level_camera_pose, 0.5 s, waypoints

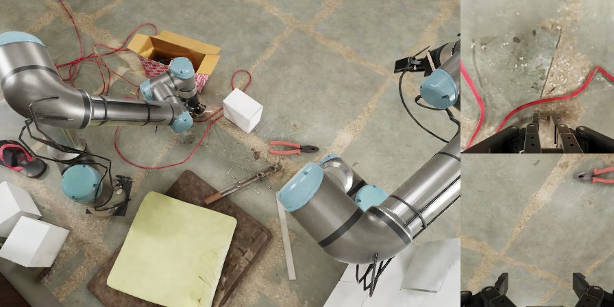R 560 693 556, 2 89 46, -100 -2 10, 88. L -153 1075 626, 0 100 0, -93 0 36, 20. Camera 1099, 1 93 38, 100 -1 0
R640673389502589546400498510088 L462769406500600500407500536020

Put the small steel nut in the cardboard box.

L462772406500600500407500536020
